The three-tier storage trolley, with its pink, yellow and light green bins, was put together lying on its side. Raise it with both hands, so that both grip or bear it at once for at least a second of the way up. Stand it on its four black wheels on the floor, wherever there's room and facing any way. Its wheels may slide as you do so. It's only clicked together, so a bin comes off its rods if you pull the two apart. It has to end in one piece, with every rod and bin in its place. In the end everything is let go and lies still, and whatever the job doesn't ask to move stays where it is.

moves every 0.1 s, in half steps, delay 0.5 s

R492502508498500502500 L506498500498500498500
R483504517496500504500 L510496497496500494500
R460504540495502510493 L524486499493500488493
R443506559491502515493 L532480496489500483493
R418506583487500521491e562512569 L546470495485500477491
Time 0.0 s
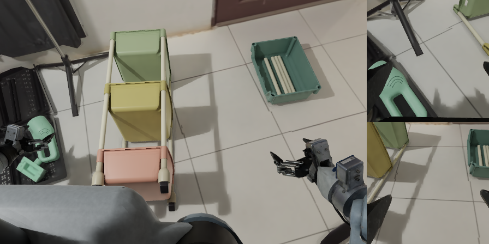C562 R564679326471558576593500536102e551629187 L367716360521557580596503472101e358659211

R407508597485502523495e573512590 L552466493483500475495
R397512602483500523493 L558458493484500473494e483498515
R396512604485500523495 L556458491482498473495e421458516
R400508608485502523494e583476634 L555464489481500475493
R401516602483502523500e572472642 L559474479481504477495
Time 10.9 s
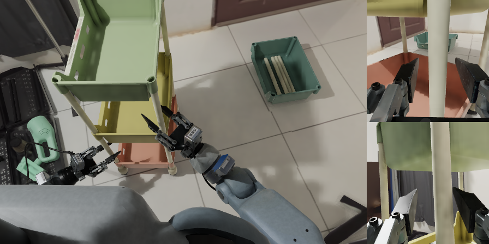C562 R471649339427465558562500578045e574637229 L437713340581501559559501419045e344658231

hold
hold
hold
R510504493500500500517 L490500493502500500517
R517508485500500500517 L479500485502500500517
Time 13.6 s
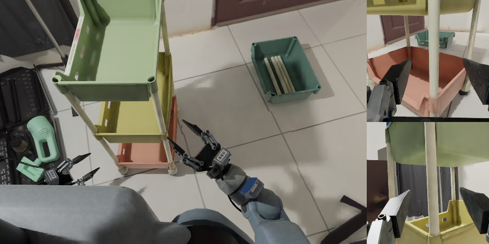C562 R488656328427465559563499577061e562640207 L420713328581501559559501419061e341651219

hold
hold
hold
hold
hold
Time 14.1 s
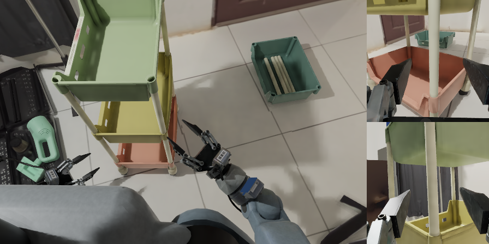C562 R488656328427465559563499577061e562640207 L420713328581501559559501419061e341651219

done
